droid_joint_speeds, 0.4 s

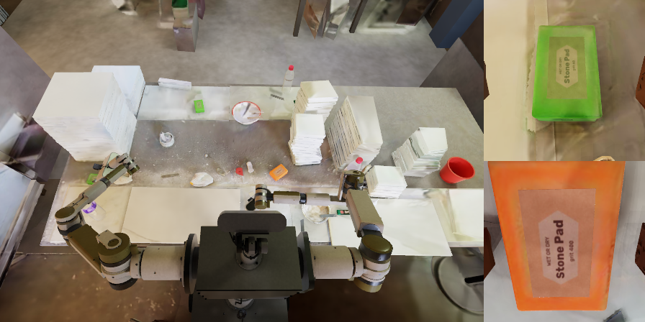R joints -35 79 -97 -125 -87 -137, 343 -75 32, 0 0 -100, 68 -73 0, 84. L joints 28 38 -68 -37 79 -117, 538 776 82, 6 70 -71, 100 -10 -1, 84. Camera -149 40 1368, 52 -3 -85, -1 -100 3

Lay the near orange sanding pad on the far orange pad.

[-0.05, 0.01, 0.04, -0.05, 0.03, -0.03, 0.00, 0.00, 0.00, 0.00, 0.00, 0.00, 0.00, 0.00]
